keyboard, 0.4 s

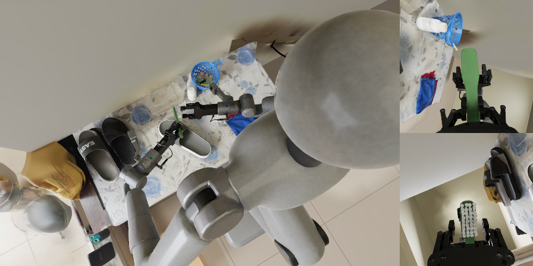R -60 935 290, -99 7 -8, 9 94 -32, 47. L -87 914 217, 57 26 78, -3 -94 33, 18. Camera 1158, 0 98 21, 100 0 0

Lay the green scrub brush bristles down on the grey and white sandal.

R> d30 f5 s4 i7 q5 l5 x42 L> d12 f35 s42 k5 e2 j19 x18
